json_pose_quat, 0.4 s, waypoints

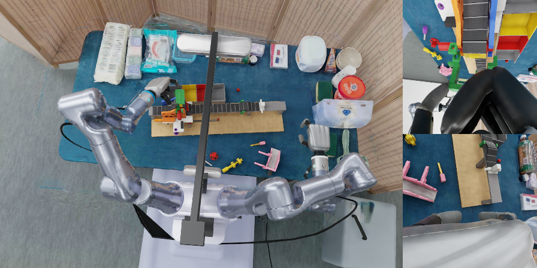R 316 -386 183, 39 47 -79, 90 -2 43, 27, tips -11 99 118, -23 129 134, -28 81 85, -45 82 78, -63 85 73. L 402 135 230, -9 -71 -70, 99 0 -12, 63, tips -2 82 133, 13 139 149, 16 84 79, 34 89 74, 51 87 66. Camera -70 -10 1304, 29 3 -96, 9 -100 0
{"right": {"position": [0.316, -0.386, 0.183], "rotation": [0.013, -0.638, -0.699, -0.322], "gripper": 0.027, "thumb": [-0.011, 0.099, 0.118], "index": [-0.023, 0.129, 0.134], "middle": [-0.028, 0.081, 0.085], "ring": [-0.045, 0.082, 0.078], "little": [-0.063, 0.085, 0.073]}, "left": {"position": [0.402, 0.135, 0.230], "rotation": [0.233, 0.636, 0.666, -0.312], "gripper": 0.063, "thumb": [-0.002, 0.082, 0.133], "index": [0.013, 0.139, 0.149], "middle": [0.016, 0.084, 0.079], "ring": [0.034, 0.089, 0.074], "little": [0.051, 0.087, 0.066]}}

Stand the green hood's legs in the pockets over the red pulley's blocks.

{"right": {"position": [0.316, -0.387, 0.183], "gripper": 0.034, "index": [-0.023, 0.128, 0.134]}, "left": {"position": [0.403, 0.133, 0.225], "rotation": [0.232, 0.637, 0.666, -0.312], "gripper": 0.019, "thumb": [-0.002, 0.082, 0.134]}}
